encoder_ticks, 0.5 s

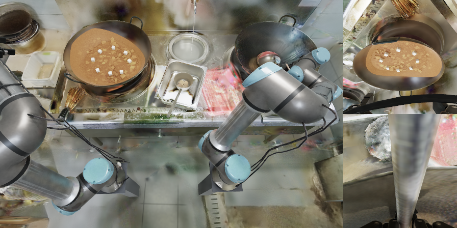R joints 37 -70 98 -126 -72 -40, 549 -674 158, 32 9 -94, 17 98 14, 15. L joints 134 -79 65 -74 -140 93, 450 645 515, 51 -56 -65, 74 67 0, 88. Camera -169 -5 1086, 46 -1 -89, -2 -100 1
2475,1248,3165,618,1224,1591,15,3568,1153,2785,1207,459,3102,88

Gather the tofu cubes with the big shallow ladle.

2501,1141,3143,728,1227,1571,0,3568,1153,2785,1207,459,3102,88
